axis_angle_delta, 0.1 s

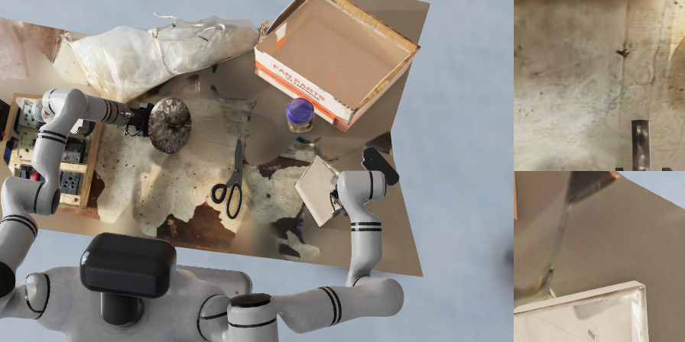R 279 -411 55, 0 0 -100, -67 -74 0, 34. L 446 89 35, 16 -45 -88, 98 -4 20, 40. Camera 79 -243 1462, 19 4 -98, 12 -99 -2

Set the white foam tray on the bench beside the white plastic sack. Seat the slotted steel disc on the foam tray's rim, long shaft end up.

right position: -0.1 0.0 -0.8; rotation: -0.10 -0.38 0.92 0.2; gripper: 3.0
left position: -0.1 -0.4 -0.7; rotation: 0.37 0.38 -0.85 0.3; gripper: 3.6
